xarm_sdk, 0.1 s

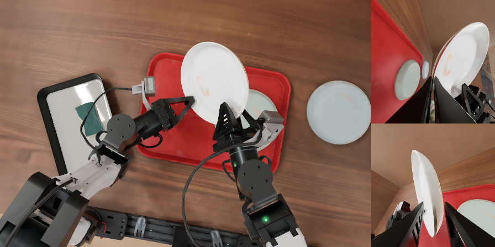R 345 -53 207, 88 33 -33, 12 -84 -54, 39. L 354 40 138, 64 -76 -14, 9 -11 99, 5. Camera 260 31 842, 6 1 -100, 18 -98 0
right.set_servo_cartesian([344.7, -53.3, 207.2, -121.4, -51.0, -44.0])
right.set_gripper_position(348)
left.set_servo_cartesian([354.4, 40.0, 137.7, 98.1, 0.0, 40.0])
left.set_gripper_position(47)

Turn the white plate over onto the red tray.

right.set_servo_cartesian([347.4, -57.0, 205.6, -122.5, -51.2, -43.0])
right.set_gripper_position(239)
left.set_servo_cartesian([354.4, 40.0, 137.6, 98.1, 0.1, 40.0])
left.set_gripper_position(0)
